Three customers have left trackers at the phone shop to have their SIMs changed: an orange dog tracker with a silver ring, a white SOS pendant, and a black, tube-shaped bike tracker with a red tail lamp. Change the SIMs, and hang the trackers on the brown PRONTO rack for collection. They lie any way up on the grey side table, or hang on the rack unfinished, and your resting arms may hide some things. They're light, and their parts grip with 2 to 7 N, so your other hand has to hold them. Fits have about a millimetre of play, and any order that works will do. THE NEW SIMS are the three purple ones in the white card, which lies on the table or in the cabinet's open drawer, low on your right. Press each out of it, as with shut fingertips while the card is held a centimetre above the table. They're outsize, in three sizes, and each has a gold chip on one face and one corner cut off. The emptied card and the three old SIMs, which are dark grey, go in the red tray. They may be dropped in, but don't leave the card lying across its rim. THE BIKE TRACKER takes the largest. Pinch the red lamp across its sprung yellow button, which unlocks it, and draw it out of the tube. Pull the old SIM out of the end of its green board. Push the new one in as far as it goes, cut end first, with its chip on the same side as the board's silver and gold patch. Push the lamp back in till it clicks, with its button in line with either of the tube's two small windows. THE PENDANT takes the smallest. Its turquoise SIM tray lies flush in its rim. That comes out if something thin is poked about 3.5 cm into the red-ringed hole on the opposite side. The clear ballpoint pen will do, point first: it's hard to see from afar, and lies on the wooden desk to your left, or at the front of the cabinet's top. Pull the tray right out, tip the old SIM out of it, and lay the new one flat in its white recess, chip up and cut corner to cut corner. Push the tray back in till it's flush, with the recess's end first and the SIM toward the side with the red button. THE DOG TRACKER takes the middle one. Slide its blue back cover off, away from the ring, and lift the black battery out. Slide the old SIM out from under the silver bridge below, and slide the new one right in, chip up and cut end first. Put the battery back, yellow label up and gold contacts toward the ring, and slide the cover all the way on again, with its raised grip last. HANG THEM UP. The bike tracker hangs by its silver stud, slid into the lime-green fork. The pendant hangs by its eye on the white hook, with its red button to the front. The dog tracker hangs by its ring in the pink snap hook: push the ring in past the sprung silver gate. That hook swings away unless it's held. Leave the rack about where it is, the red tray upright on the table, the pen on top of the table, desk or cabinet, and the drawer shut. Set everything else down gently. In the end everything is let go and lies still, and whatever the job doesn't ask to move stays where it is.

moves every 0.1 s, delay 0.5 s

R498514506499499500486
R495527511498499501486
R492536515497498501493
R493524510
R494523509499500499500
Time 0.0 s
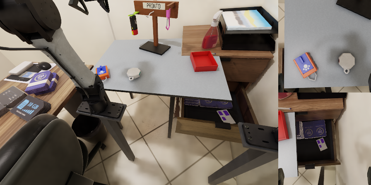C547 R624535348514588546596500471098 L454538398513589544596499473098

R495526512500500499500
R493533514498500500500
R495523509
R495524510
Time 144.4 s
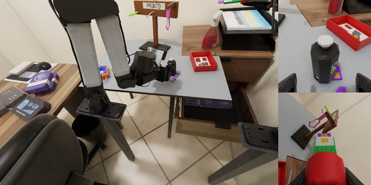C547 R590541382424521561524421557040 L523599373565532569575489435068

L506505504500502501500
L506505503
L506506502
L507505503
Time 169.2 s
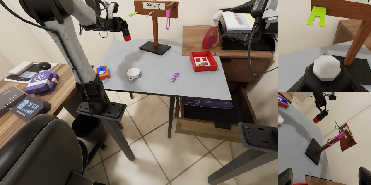C547 R570553364421511561530422554078 L471568445559534573579491440040

L516505509499503501490
L514505507
L512504507
L511505506
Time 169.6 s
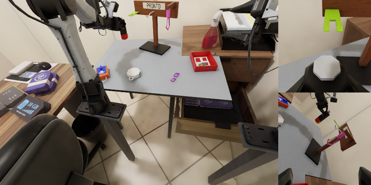C547 R570553364421511561530422554078 L469569452556535575580502439040

L511506506498502499490
L510506505498502499490
L509505503498502499490
L507503503
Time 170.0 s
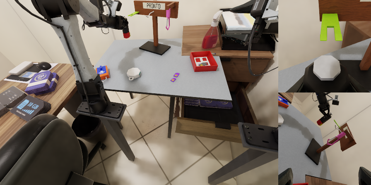C547 R570553364421511561530422554078 L472568455557534575579504438040

L506502502
L505503502
L505505501
L505505501
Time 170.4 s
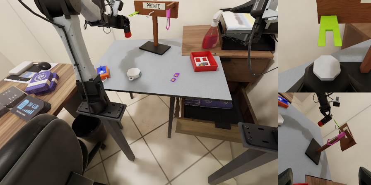C547 R570553364421511561530422554078 L474569456557535574578504438040

L505505500
L505505500
L505505500
L504503500
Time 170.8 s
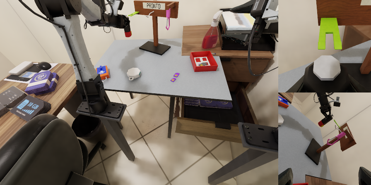C547 R570553364421511561530422554078 L475568457557534574578504438040

L503501499
hold
hold
hold
L503499501
